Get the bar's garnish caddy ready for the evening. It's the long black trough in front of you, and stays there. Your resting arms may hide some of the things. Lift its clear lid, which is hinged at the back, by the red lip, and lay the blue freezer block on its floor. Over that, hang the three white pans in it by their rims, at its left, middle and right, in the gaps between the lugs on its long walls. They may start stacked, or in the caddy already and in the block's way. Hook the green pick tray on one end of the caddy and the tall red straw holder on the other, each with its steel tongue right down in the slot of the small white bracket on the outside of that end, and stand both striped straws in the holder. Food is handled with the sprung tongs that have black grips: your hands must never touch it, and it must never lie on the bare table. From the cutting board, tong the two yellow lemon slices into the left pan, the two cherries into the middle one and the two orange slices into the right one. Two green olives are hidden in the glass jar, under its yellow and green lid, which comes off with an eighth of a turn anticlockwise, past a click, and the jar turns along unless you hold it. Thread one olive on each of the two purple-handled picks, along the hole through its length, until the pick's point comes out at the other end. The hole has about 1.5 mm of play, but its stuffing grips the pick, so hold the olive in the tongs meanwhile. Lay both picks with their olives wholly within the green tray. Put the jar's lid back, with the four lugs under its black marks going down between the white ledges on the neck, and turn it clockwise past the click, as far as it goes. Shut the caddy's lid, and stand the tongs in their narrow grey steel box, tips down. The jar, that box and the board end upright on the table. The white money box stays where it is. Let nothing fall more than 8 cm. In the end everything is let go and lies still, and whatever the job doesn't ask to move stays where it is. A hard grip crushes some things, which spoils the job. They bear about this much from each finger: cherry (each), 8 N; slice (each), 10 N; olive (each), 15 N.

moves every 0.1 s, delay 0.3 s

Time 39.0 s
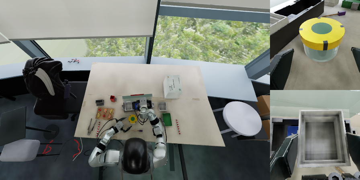C564 R512738330500574568599492509065e539720276 L484752297580525555557498418080e429729230

R488503500
R491505501
R491506501
R491506501
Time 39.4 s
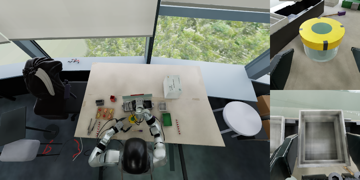C564 R506739331501573568599490509065e534719276 L484752297580525555557498418080e429729230

R491506501501498499490
R492504501
R494502500
R495500499
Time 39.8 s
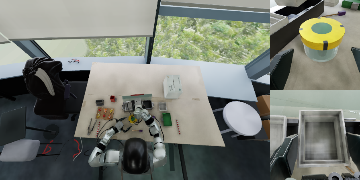C564 R505741331502573568599489509065e533719276 L484752297580525555557498418080e429729230

R495499499
R495499499
R495500499
R497499500
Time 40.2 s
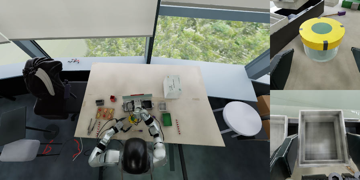C564 R504742331502573568599489509065e533719276 L484752297580525555557498418080e429729230

R498499500
hold
hold
hold
